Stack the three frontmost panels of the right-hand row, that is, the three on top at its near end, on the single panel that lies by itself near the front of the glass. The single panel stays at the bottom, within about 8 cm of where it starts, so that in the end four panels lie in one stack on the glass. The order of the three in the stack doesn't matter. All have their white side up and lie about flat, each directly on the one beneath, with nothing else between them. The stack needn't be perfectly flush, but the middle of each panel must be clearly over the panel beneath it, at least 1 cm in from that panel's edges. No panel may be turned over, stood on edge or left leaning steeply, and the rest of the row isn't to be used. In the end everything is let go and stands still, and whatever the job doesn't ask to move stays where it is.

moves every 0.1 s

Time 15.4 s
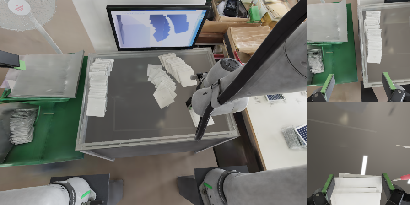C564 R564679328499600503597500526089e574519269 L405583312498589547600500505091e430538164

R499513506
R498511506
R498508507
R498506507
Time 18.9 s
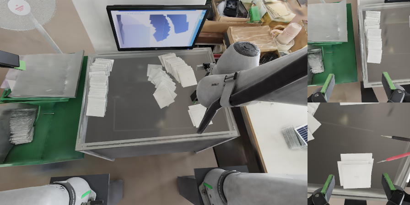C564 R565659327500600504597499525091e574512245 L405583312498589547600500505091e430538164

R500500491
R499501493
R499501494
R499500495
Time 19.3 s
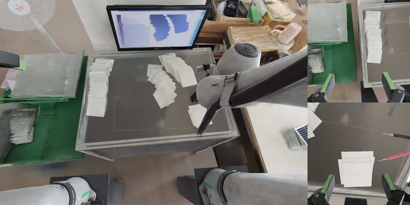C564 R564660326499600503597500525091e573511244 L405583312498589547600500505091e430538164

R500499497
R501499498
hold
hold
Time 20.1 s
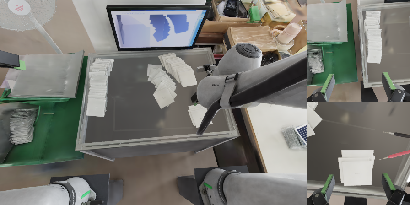C564 R565659325499600503597501526091e573511243 L405583312498589547600500505091e430538164

hold
hold
hold
hold
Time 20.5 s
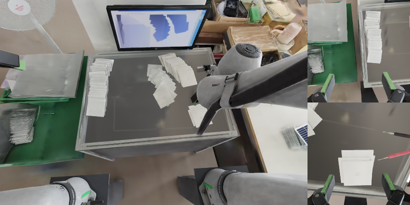C564 R565659325499600503597501526091e573511243 L405583312498589547600500505091e430538164

hold
hold
hold
hold
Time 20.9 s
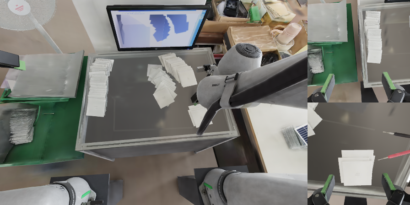C564 R565659325499600503597501526091e573511243 L405583312498589547600500505091e430538164

done
